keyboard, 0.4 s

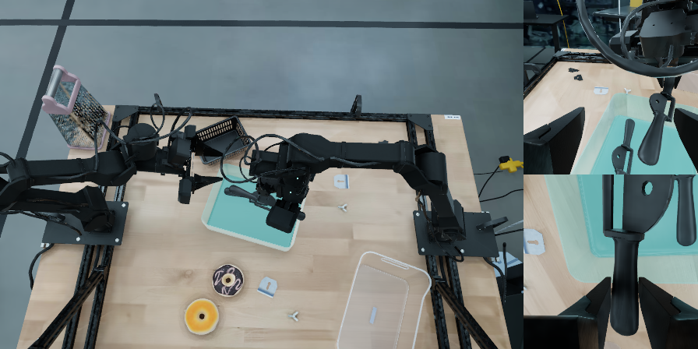R 75 896 306, -5 98 -19, 39 20 90, 18. L -100 832 395, 98 22 0, 1 -2 -100, 61. Camera 1029, 1 91 41, 100 -1 0

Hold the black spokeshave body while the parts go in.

R> d64 f10 w28 k4 e7 j1 x18 L> d90 f27 w29 i1 e20 j4 x16
